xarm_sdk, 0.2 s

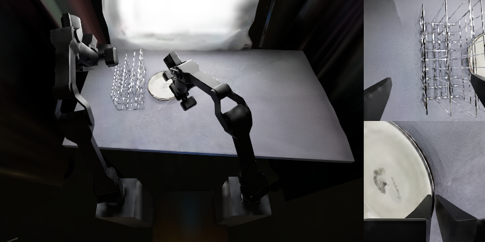R 427 22 55, 26 18 -95, -80 -51 -32, 3. L 465 312 205, 41 -13 -90, 3 -99 16, 86. Camera -147 -9 850, 48 1 -88, -1 -100 -2
right.set_servo_cartesian([426.9, 22.2, 54.6, -161.5, 0.6, -57.1])
right.set_gripper_position(27)
left.set_servo_cartesian([464.7, 312.5, 204.7, 170.2, -23.8, 5.7])
left.set_gripper_position(850)

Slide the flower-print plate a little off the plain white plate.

right.set_servo_cartesian([413.8, 14.0, 69.1, -161.2, 0.7, -57.2])
right.set_gripper_position(0)
